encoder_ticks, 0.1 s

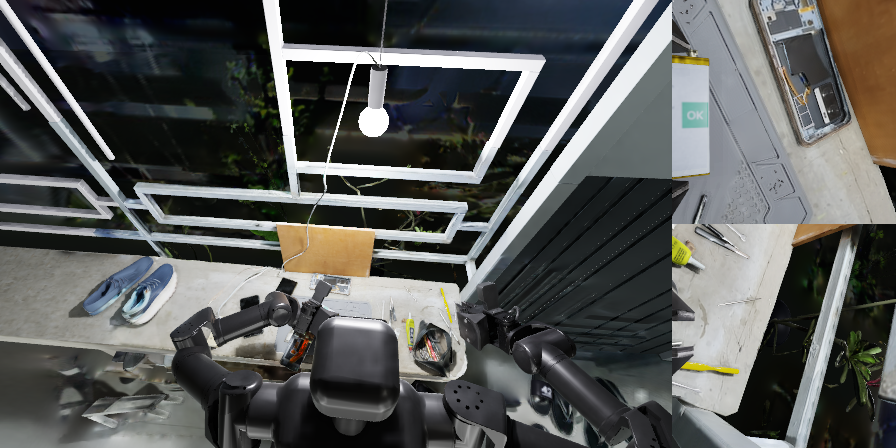R joints -59 -111 83 -133 -87 22 -4, 369 -382 207, 66 24 -71, 34 -94 0, 17. L joints 141 127 112 -121 97 43 52, 383 100 52, 46 -24 -85, -47 -88 0, 88. Camera -73 19 1199, 62 4 -79, 6 -100 0
1375,783,2998,535,1063,2295,2008,17,3654,3496,3317,673,3154,2533,2637,88

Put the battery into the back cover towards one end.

1375,783,2998,535,1063,2295,2008,17,3660,3566,3348,768,3214,2452,2752,73
